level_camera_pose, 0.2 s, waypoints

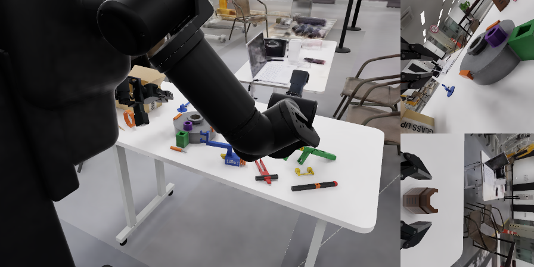R 341 500 946, 42 49 76, 88 0 -48, 76. L -132 497 1086, 65 43 62, -74 55 40, 23. Camera 631, 0 52 85, 100 1 0
R585625487542549576588500452076 L467624521565543562426555540023

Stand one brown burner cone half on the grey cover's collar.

R586626487541549577588500453078 L467624521565543562426555540022
